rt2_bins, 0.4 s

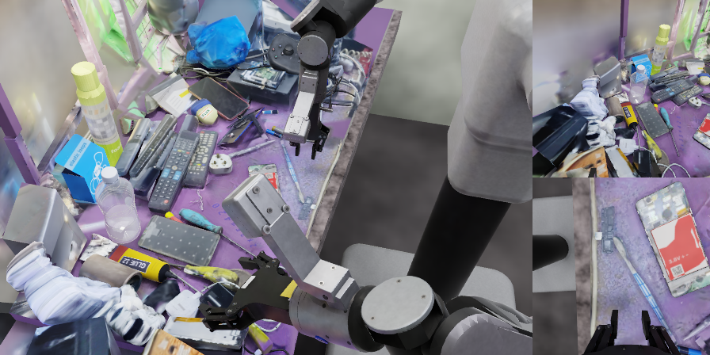R 345 -57 64, 0 11 -99, 100 -9 -1, 29. L 357 428 289, 74 -31 -59, -38 -92 1, 70. Camera 233 707 818, 17 -65 -74, -97 -25 -1

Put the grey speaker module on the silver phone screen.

0 119 171 127 118 129 126 151 128 128 128 128 128 128 0
